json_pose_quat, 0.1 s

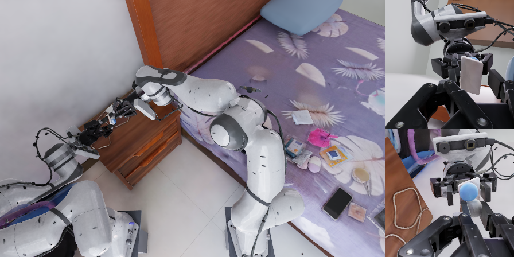R 459 312 268, -34 84 -42, -4 43 90, 23. L 436 332 253, 33 -84 43, 15 -40 -90, 50. Camera -141 -49 1135, 51 -1 -86, -3 -100 -1
{"right": {"position": [0.459, 0.312, 0.268], "rotation": [0.136, 0.109, -0.836, -0.521], "gripper": 0.023}, "left": {"position": [0.436, 0.332, 0.253], "rotation": [0.157, -0.100, 0.526, -0.830], "gripper": 0.050}}

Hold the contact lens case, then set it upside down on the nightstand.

{"right": {"rotation": [0.136, 0.109, -0.836, -0.520], "gripper": 0.000}, "left": {"position": [0.437, 0.329, 0.253], "rotation": [0.163, -0.103, 0.530, -0.826]}}
